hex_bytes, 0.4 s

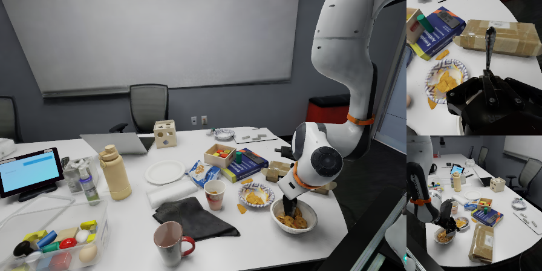R 307 531 620, 10 75 65, 95 11 -28, 7. Camera 630, -3 42 91, 100 7 0

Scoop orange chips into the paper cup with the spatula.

7EE8038027F67E0804FF3
